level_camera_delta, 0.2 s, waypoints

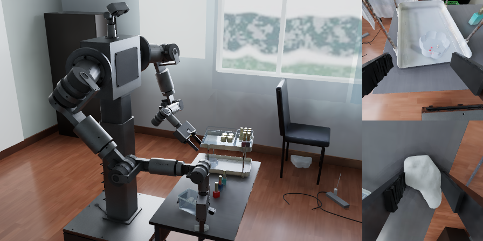R 95 989 1338, 0 100 0, -16 0 -99, 45. L 108 903 2010, 70 65 -29, -38 -1 -93, 79. Camera 1004, 0 34 94, 100 0 0

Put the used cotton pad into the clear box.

R500500500500499500495 L501501499501500499501
